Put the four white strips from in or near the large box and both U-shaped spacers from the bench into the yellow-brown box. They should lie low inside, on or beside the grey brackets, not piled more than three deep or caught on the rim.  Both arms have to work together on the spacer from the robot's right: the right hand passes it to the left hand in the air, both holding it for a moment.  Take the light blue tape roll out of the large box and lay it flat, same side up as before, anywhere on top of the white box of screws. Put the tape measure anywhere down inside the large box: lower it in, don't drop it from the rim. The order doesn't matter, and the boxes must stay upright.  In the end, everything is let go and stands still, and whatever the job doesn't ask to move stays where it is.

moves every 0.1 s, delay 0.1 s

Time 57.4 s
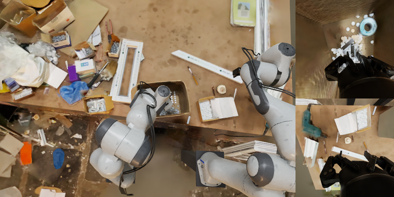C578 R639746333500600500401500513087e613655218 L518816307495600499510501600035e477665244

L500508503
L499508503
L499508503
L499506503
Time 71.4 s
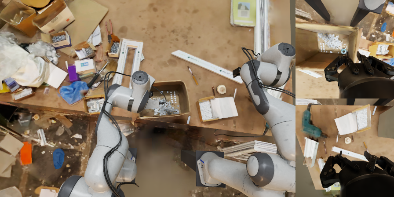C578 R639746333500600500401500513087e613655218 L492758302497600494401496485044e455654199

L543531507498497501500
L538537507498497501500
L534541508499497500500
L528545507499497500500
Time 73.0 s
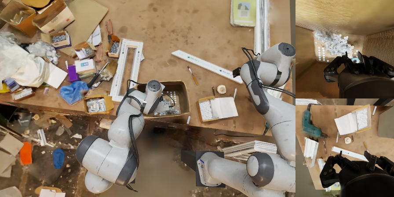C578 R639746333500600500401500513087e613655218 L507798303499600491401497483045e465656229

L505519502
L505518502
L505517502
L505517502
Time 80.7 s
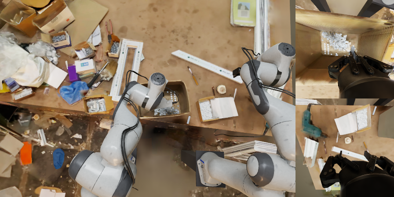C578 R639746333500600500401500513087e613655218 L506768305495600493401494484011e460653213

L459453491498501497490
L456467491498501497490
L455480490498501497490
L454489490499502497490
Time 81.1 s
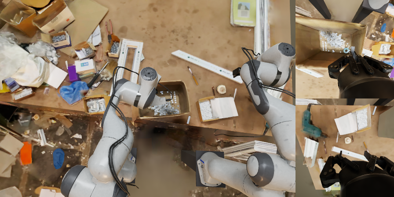C578 R639746333500600500401500513087e613655218 L493756306496600493402495483011e456653204

L453495488499502497490
L451499487499502498490
L450501487
L450502488
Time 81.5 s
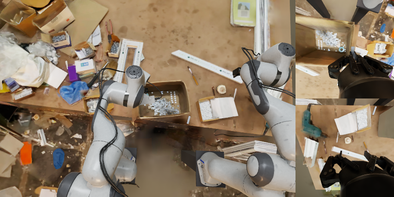C578 R639746333500600500401500513087e613655218 L480756306498600492402497483011e454653201

L450503488501503499490
L451505489501503499490
L451507490502503499490
L452509491502503499490
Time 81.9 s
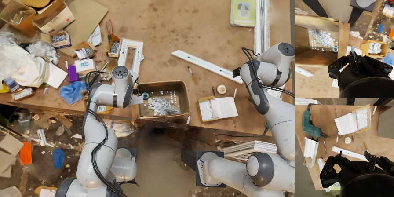C578 R639746333500600500401500513087e613655218 L465758306498600491402497483011e453654199

L454512492503503499490
L455514493503503499490
L456516493503503499490
L456517493502503499490
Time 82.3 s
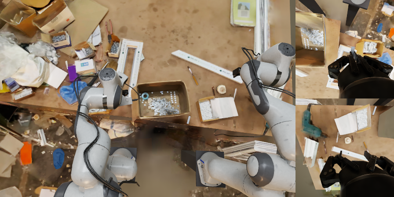C578 R639746333500600500401500513087e613655218 L452762305499600492402497483011e451654198

L457519494502503499490
L457520495502503499490
L457522497502503499490
L457522497501503499490
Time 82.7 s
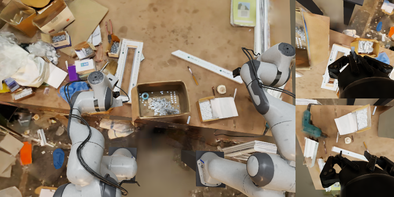C578 R639746333500600500401500513087e613655218 L439767305499600493402498483011e450654200

L457522497501503499490
L457522497501503499490
L457522498501503499490
L457522498501503499490
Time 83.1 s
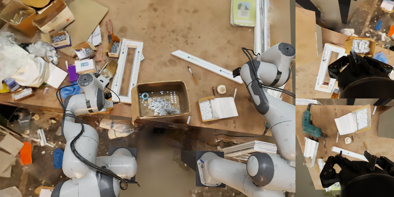C578 R639746333500600500401500513087e613655218 L426774305500600494401499483011e449653205

L458523498501503499490
L458523499501503500490
L460526500
L462528501501503500490
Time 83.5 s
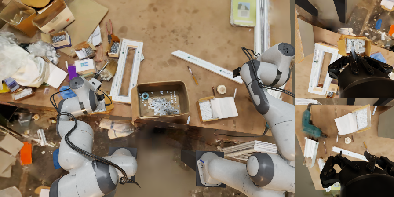C578 R639746333500600500401500513087e613655218 L414781304500600495401500483011e447653211

L466533502
L470535502
L480527503
L487526504501501497490
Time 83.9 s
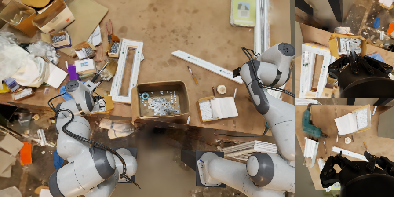C578 R639746333500600500401500513087e613655218 L405791303499600494401498485011e445654220

L493524505502501497490
L495523504502501497490
L495522503502501497490
L496518502
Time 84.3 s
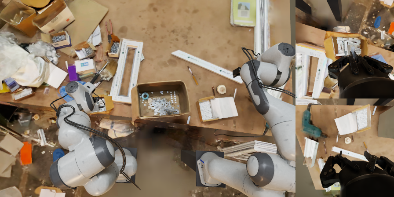C578 R639746333500600500401500513087e613655218 L403798304499600495401498485011e445656228

L496515502
L497511502
L498509503
L498508503
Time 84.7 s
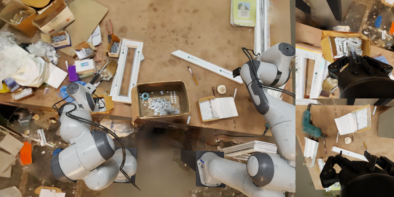C578 R639746333500600500401500513087e613655218 L402802304500600495401499485011e444657232

L499506502
L499505502
L500505502
L500503502501500498514
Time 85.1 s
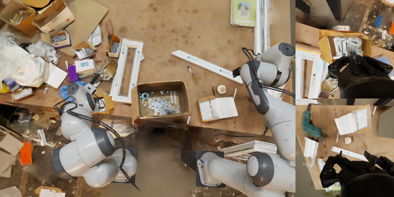C578 R639746333500600500401500513087e613655218 L401804304499600495401499485011e444658235

L500501502501500498512
L501500502502501498512
L501499502
L502499501
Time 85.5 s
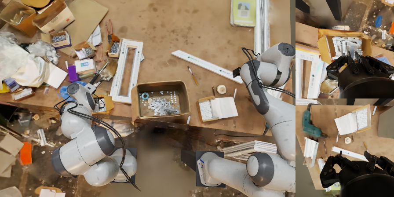C578 R639746333500600500401500513087e613655218 L401805304499600495401498485024e444658236

L502499501
L502499501
L502499501
L502499501
L502499501
L502499500
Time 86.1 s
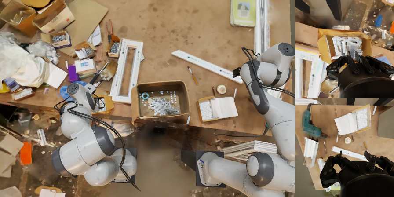C578 R639746333500600500401500513087e613655218 L401805305500600495401499486024e444658236

L502499500
L503499500
L503499500
L503499500
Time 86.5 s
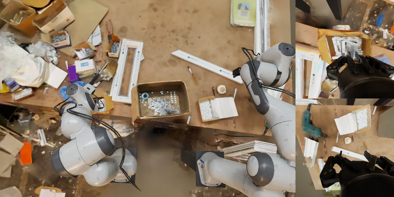C578 R639746333500600500401500513087e613655218 L401805305501600496401500486024e444658236

L503499500
L503499500
L503499500
L502499500
L502499499
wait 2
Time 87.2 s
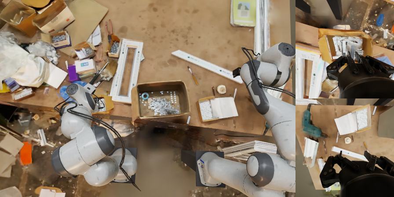C578 R639746333500600500401500513087e613655218 L401805305501600496401500486024e444658236

hold
hold
hold
hold
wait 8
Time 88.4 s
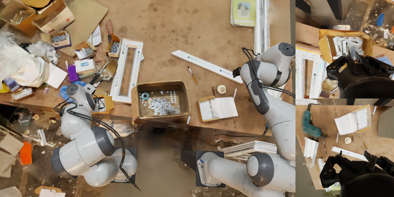C578 R639746333500600500401500513087e613655218 L401805305501600496401501486024e444658235

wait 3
L501483500
L503466500
L509450499499507499500
L515440497497515498500
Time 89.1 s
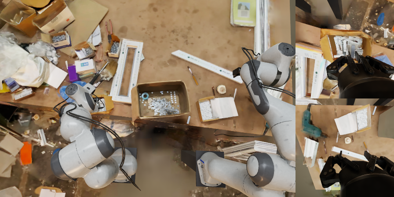C578 R639746333500600500401500513087e613655218 L402800305502600498401501488024e444657230

L524438495497521498500
L531440495497526498500
L536450494497526498500
L539459494497526498500
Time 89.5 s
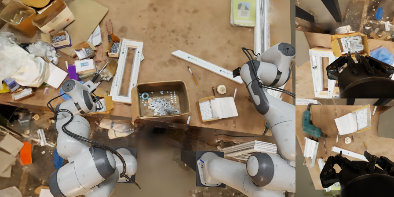C578 R639746333500600500401500513087e613655218 L411783305505600497401505510024e446654216

L540467493496525499500
L540472492496524499500
L540475491496524499500
L539476491497524499500
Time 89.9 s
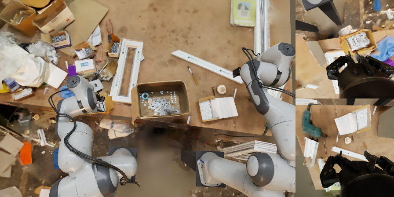C578 R639746333500600500401500513087e613655218 L424774305507600495406509533024e448653206

L539476490497524499500
L540476491498523499500
L542477491498523498500
L543478491498523498500
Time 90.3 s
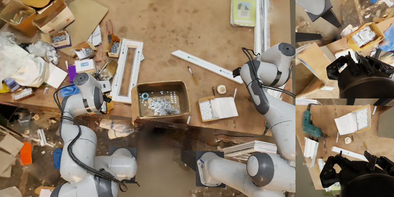C578 R639746333500600500401500513087e613655218 L436767304508599493417511555024e448654200

L544479492498523497500
L546480492498523496500
L547482493498522496505
L547483494498522496505
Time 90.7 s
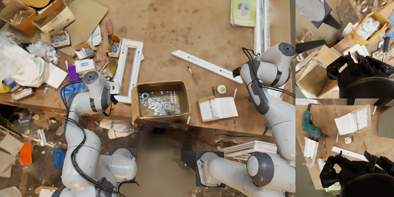C578 R639746333500600500401500513087e613655218 L449762303509599491433513573024e448654195

L547484495498522496500
L548484495497523496500
L548485496497523496500
L548486497498522496500
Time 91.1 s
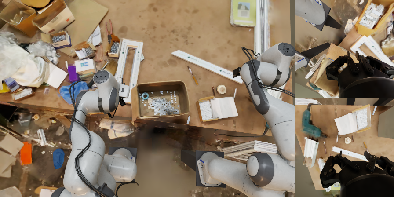C578 R639746333500600500401500513087e613655218 L464758301511599489452515586029e446655194

L548487498498522496500
L548489498498522496500
L548491498498522496500
L549492498498522496500
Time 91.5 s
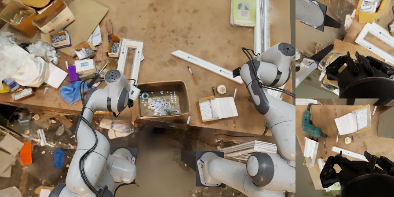C578 R639746333500600500401500513087e613655218 L478756300513598489473515595029e446655194

L549495499497523496500
L550497500497523496500
L550498501497523497500
L550499502498522497500
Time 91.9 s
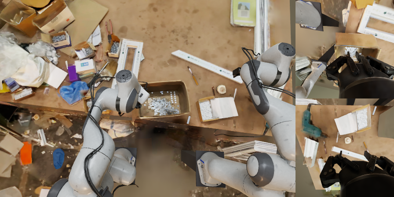C578 R639746333500600500401500513087e613655218 L492754298516598487497514599029e446654197

L551500502498522497500
L551501503498522497500
L551504504499522496500
L552507505499522496500
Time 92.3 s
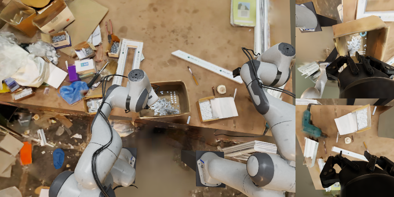C578 R639746333500600500401500513087e613655218 L506754296517597484520513597029e448654202

L552513506500522496505
L552517506501522496505
L540516507500517497500
L539520507500513498500
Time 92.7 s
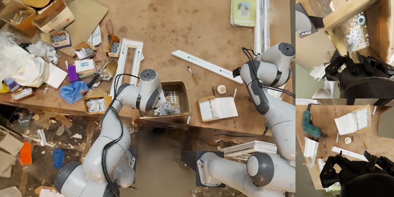C578 R639746333500600500401500513087e613655218 L520757295519597482542509590034e451653208

L539524507499510499500
L534521507499507500500
L533529506499505501500
L532535506
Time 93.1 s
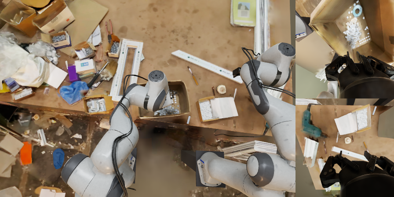C578 R639746333500600500401500513087e613655218 L528763295519596481550507587034e456653214

L532541505
L529547505
L525551504
L522552504
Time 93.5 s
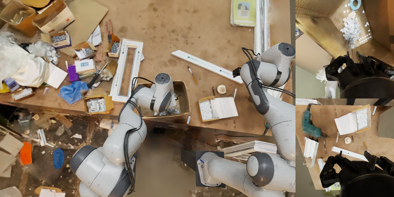C578 R639746333500600500401500513087e613655218 L535774296519596481551507586034e462654220

L516554504
L512554503
L509552502
L507542501
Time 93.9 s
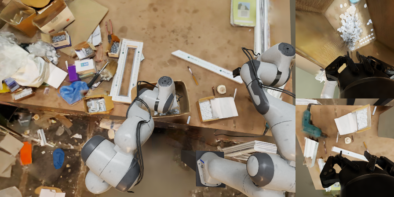C578 R639746333500600500401500513087e613655218 L538787296519596481550508586034e469657228

L506536500
L506530500
L505527499
L505524499
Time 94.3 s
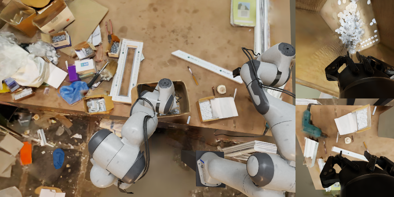C578 R639746333500600500401500513087e613655218 L539796296519596480550508586034e473659232

L504522499
L504520499
L504519499
L504518499
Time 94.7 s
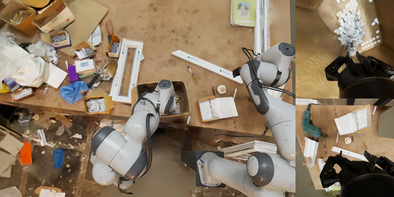C578 R639746333500600500401500513087e613655218 L539800296518596480551508586034e475660235

L504518498
L504516498
L503513499
L503511499
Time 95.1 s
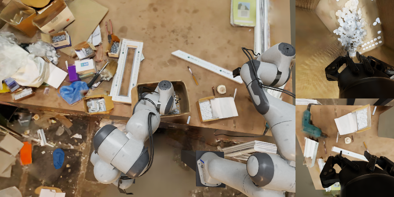C578 R639746333500600500401500513087e613655218 L539802296518596480551508586034e476661236

L503509499
L503508499
L503508499
L503508499
L503507499
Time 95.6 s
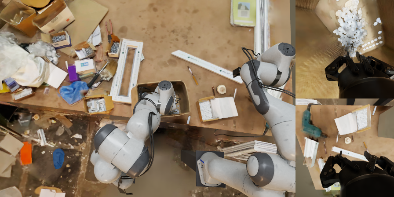C578 R639746333500600500401500513087e613655218 L539803296518596480551508586034e476661237

L504505500
L504503501
L503500502
L503499503
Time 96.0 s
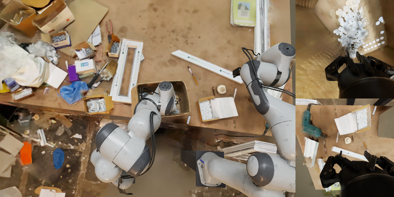C578 R639746333500600500401500513087e613655218 L539805295518596480551509586034e477662237

L503499503
L503499503
L503499503
L503499503
L503499502
L502499502
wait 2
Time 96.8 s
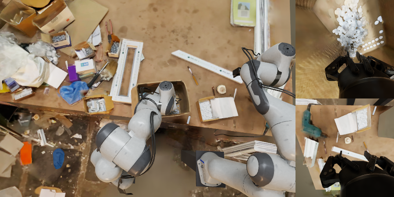C578 R639746333500600500401500513087e613655218 L540804296518596480551508586034e478662238

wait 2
L500514501499497500500
L500528502499495501500
L500533502499496501500
L501533502
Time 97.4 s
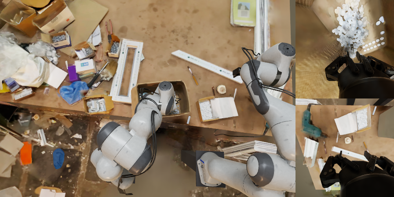C578 R639746333500600500401500513087e613655218 L539809296518596480548509587034e479663240

L502526502
L504518502
L504511502
L504507501
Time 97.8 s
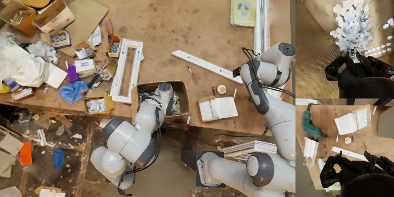C578 R639746333500600500401500513087e613655218 L539816296517596479546511588034e483667244

L504505501
L503504500
L503504500
L502503500
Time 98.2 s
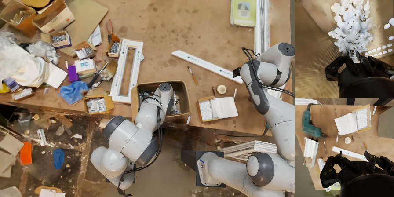C578 R639746333500600500401500513087e613655218 L539817297517596479546511588034e484667245

L502503500
L502504500
L502504500
L502505500
L502505500
L502505500
L502505499501501499466
L502505499501501499466
L501505498500501499468
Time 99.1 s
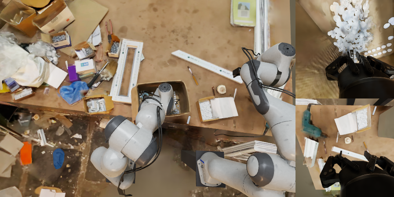C578 R639746333500600500401500513087e613655218 L540817297518596481546509588021e484668245

L499505497499501500479
L498504497499501500487
L498504497499501500488
L498504497499501500487
